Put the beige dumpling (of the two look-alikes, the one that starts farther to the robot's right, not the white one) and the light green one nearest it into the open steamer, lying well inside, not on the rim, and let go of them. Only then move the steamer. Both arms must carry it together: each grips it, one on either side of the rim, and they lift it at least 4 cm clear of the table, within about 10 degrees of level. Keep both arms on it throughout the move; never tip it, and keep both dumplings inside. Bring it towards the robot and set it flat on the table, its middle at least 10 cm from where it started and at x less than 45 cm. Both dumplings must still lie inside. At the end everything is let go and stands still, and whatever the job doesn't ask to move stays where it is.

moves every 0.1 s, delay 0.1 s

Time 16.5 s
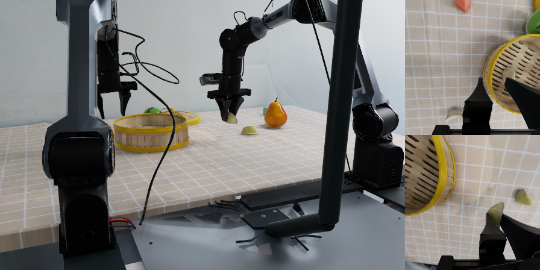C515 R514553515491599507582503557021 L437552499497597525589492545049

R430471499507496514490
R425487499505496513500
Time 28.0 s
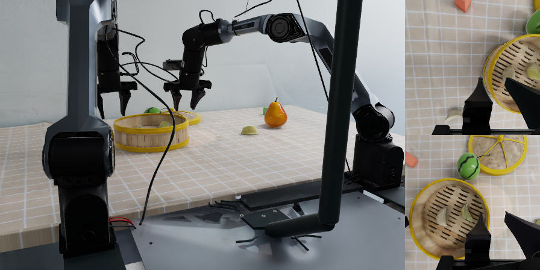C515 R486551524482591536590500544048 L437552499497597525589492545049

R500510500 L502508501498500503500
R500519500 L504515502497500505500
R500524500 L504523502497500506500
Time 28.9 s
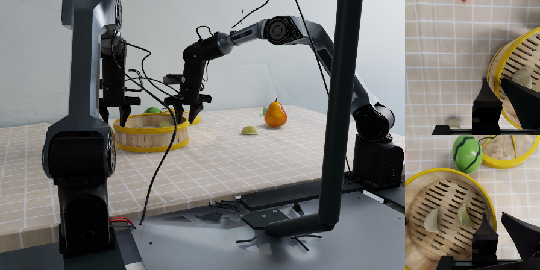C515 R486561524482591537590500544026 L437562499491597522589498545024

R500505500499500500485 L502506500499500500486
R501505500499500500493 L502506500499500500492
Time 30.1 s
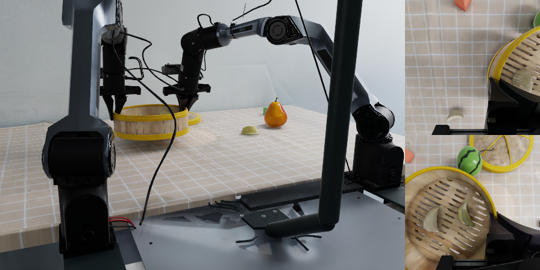C515 R485553523483592535589500545008 L437553499490597520590500544008

R502482499 L501482498
R501485499 L501485499
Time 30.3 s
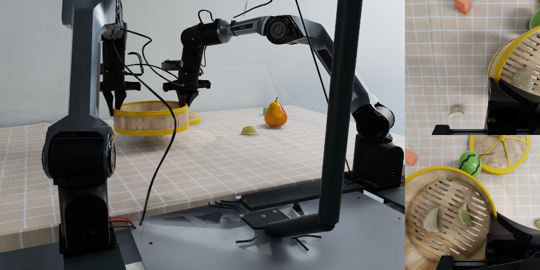C515 R485551523483592535589500545008 L437551499490597520590500544008

R501484500 L501485499
R501484500 L501485499
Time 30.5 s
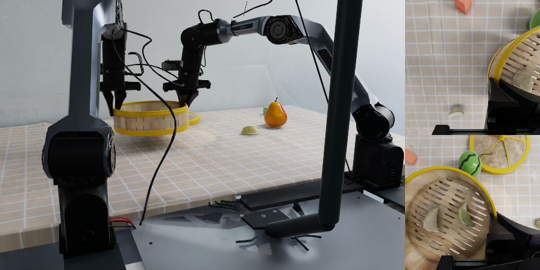C515 R485551523483592535589500545008 L438551499490598520590500544008

R501487500 L501487500
R501491500 L501491500
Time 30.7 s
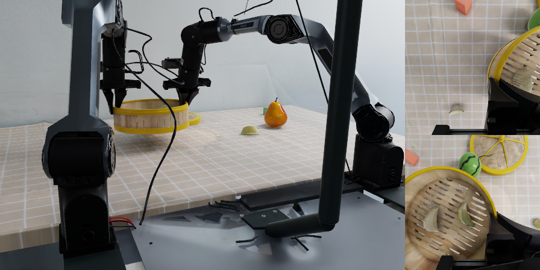C515 R486549523483592535589499545008 L438549499490597520590500544008

R500495501 L500495501
R499497501 L500498502
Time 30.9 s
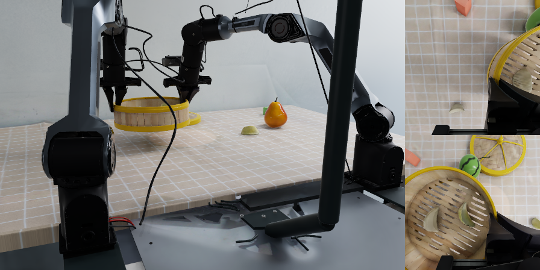C515 R486547523483592535589499545008 L438548499490597520590500544008

R499498501
hold
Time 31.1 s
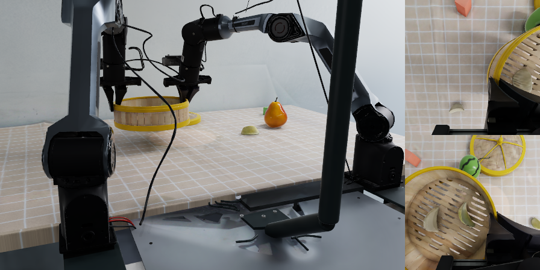C515 R486547523483592535589499545008 L438547499490597521590500544008

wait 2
R502500493 L503500493
R505501485 L507501485
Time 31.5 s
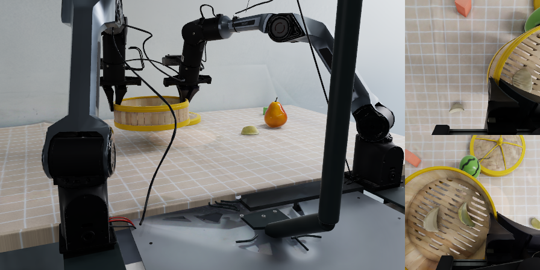C515 R486547523483592536589499545008 L438547499490597521590500544008

R510502472 L511502473
R513504464 L514503465
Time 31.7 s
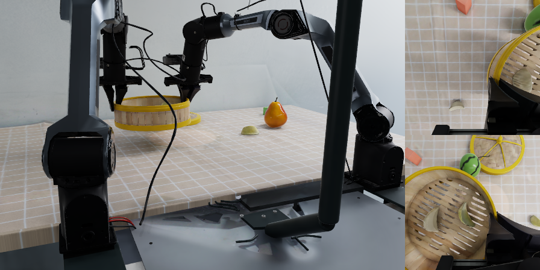C515 R487546520483592536589499545008 L440547495490597521590499544008

R515505457 L516504458
R517505454 L517504454
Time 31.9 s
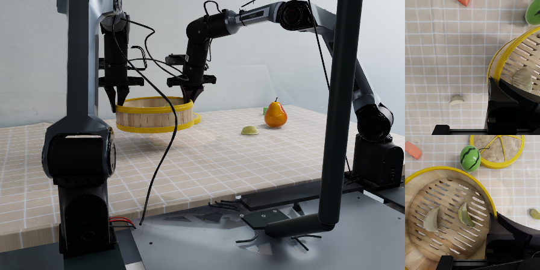C515 R490546513483592536589499545008 L442547489490597521590499544008

R516510455499501501493 L516509455
R515514457 L515513457500499500492
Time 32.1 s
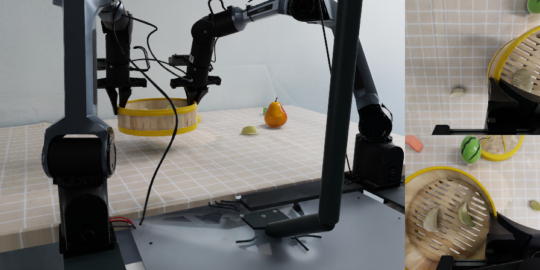C515 R494546503483592536589499545008 L446547479490597521590499544008

R511523469 L511523469
R508531480 L507530480
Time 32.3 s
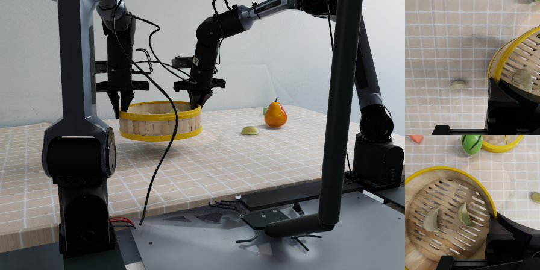C515 R496548498483592536589499545008 L448549474490597521590499544008

R504531491 L503530491
R501528496 L501527496
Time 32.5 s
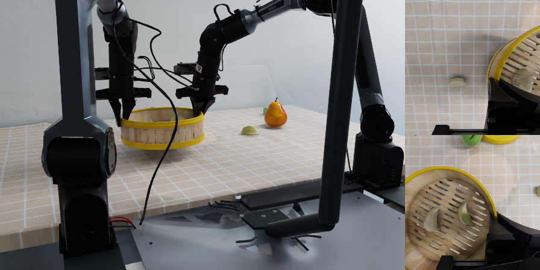C515 R497553495483592536589499545008 L449554471490597521590499544008

R500522499 L500521499
R499521500 L500520499
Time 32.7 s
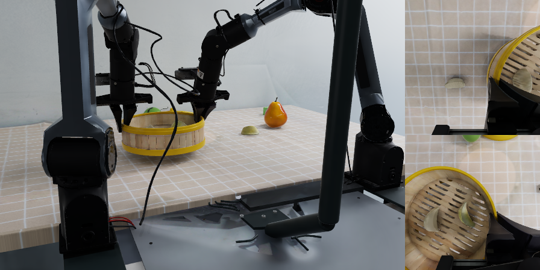C515 R497555495482591537589499545008 L450556471490597523590499544008

R500521499 L500520499
R500520499 L500519499
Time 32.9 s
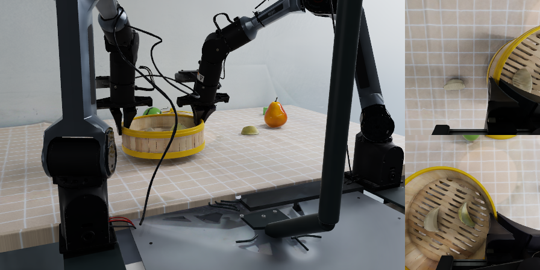C515 R497557495482591537589499545008 L450557471490597523590499544008

R500520499 L500519498
R500519499 L500519498
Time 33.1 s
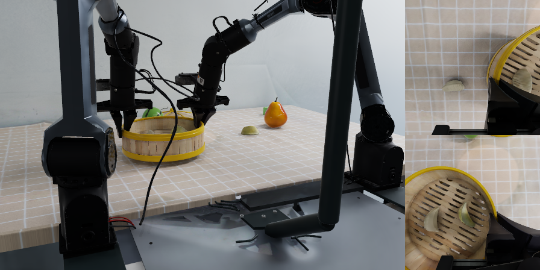C515 R497559495482591537589500545008 L450559471490597523590499544008

R500519499 L500518498
R500519499 L500518498
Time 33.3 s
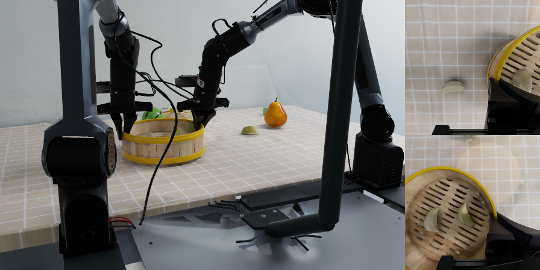C515 R497560495482591537589499545008 L450561471490597523590499544008

R500515499499501500535 L500514498498500500534
R500512499499501500535 L500511498498500500534
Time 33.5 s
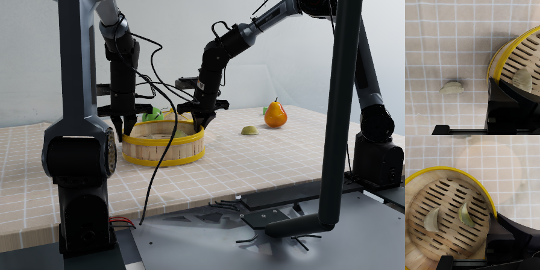C515 R497561495481591537590501543017 L450562471490597523589498545017

R501507498499499498525 L500506497497501500524
R504504498499496496507 L500503495496503501505
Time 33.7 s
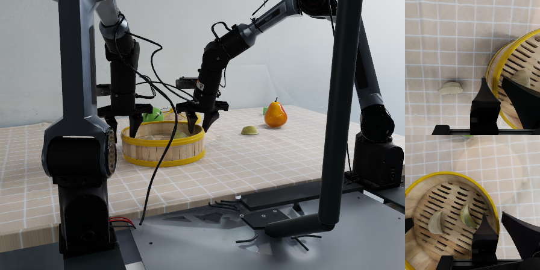C515 R496561495480591537591503540038 L450562472490597524588497547039

R504497498500495495500 L500496495496503501500
R506491498500495495500 L499491493496503501500
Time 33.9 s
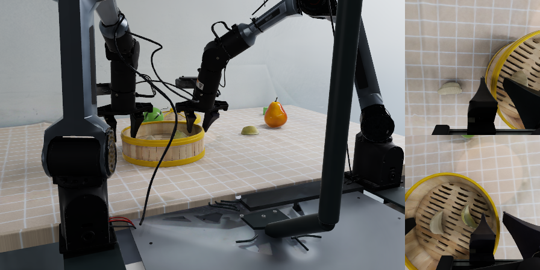C515 R496560495480591537591504540040 L450561472490596524588497547041

R507478498500496495500 L499478492496503501500
R507469497500496495500 L499469491496504501500
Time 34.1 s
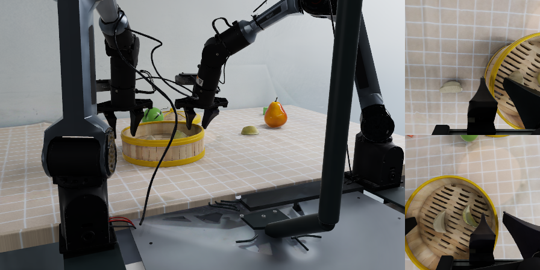C515 R496557495479591537591504541040 L450558472490596525588497548041

R518466491500496494535 L498465479495505501533
R529467484499495494535 L496465467495505501533
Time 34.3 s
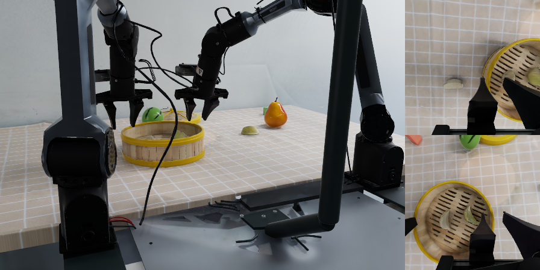C515 R497548495479590537592504540055 L450549471490596526588496548056

R532478481499495494520 L494476462494505502518
R531489481499494493500 L493486464494504502500
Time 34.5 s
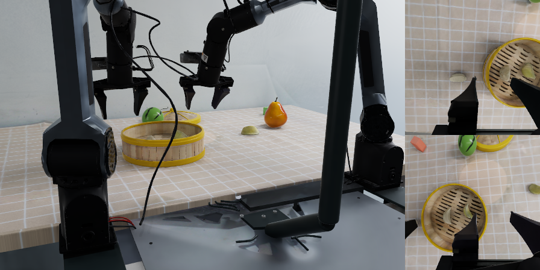C515 R501540493478590538592506539073 L449542466491596526588496548074

R522503486499495493500 L495499474494504502500
R514510490499495493500 L497507482494504501500
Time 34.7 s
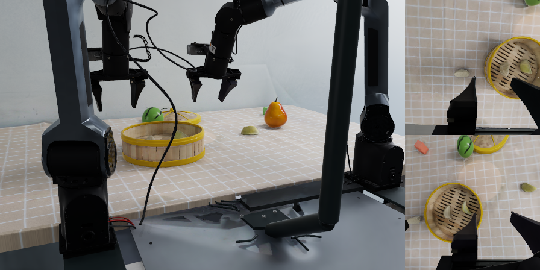C515 R505538492479590538592505539073 L448539463490596526588496548074

R508512493499495493500 L498510489494505501500
R506513493499495493500 L499511491494505501500
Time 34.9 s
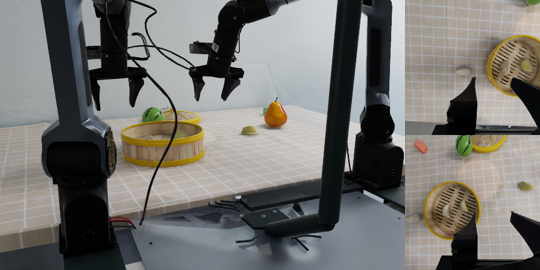C515 R505538491479590538592505539073 L448539462490596526588496548074

R506512494499495493500 L499511491494504501500
R505512494499495494500 L499511491494504501500
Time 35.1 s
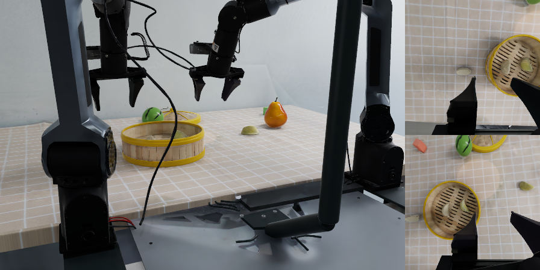C515 R505538491479590538592505540073 L448539462490596525588496548074

R504510496499495495500 L499509493495503501500
R503508497499497496500 L499507496497502501500
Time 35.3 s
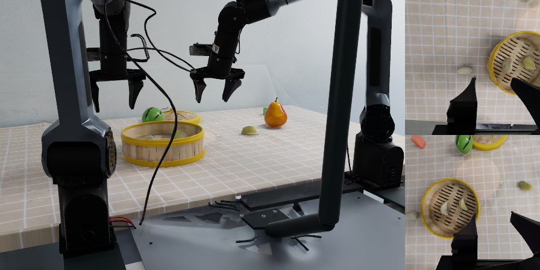C515 R506539490481591537591503542073 L448540461490597523589498546074

R502505498500498497500 L500505498
R501504499 L500504499
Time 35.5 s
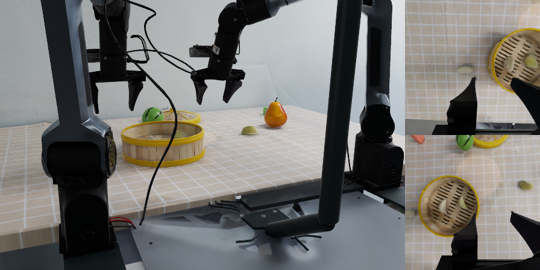C515 R507540490481591536590501543073 L448541460490597522589498545074

R500504500 L500502500
R500502501
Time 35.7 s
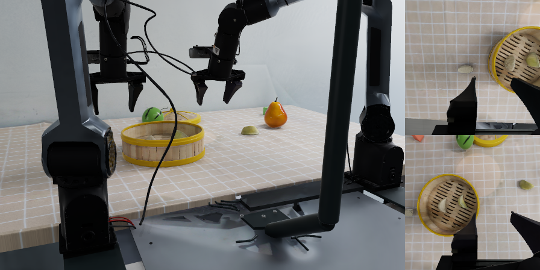C515 R507541489482592536590501544073 L448541460490597521589499545074

hold
hold
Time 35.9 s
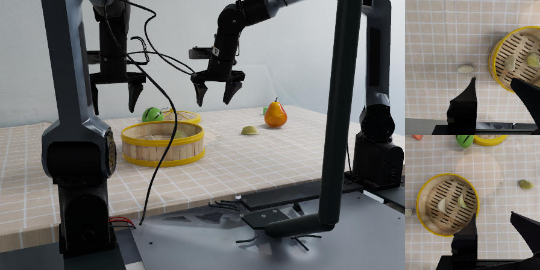C515 R507541489482592536590500544073 L448541460490597521589499545074

hold
hold
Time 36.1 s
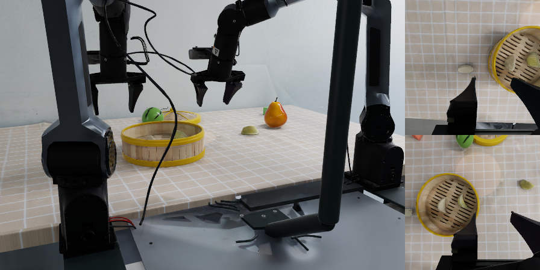C515 R507541489482592536590500544073 L448541460490597521589499545074

hold
hold
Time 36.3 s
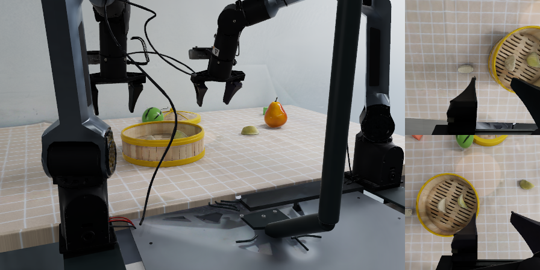C515 R507541490482592536590500544073 L448541459490597521589499545074

hold
hold
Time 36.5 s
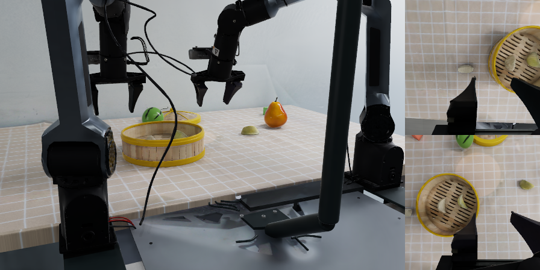C515 R507541490482592536590500544073 L448541459490597521589499545074

hold
hold
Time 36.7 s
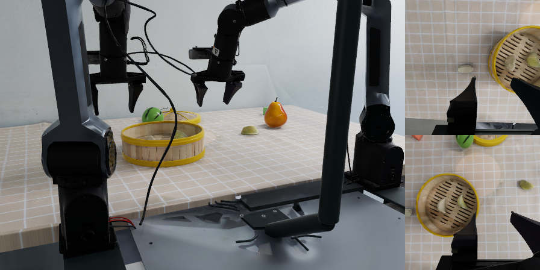C515 R507541490482592536590500544073 L448541459490597521589499545074

hold
hold
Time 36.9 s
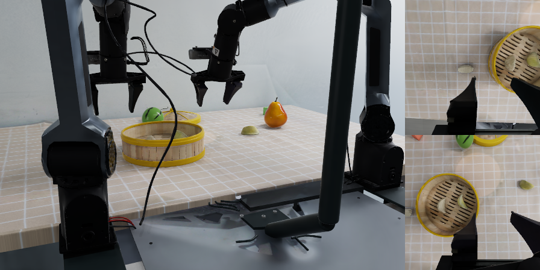C515 R507541490482592536590500544073 L448541459490597521589499545074

hold
hold
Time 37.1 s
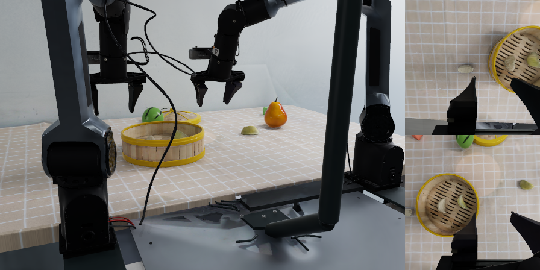C515 R507541490482592536590500544073 L448541459490597521589499545074

done
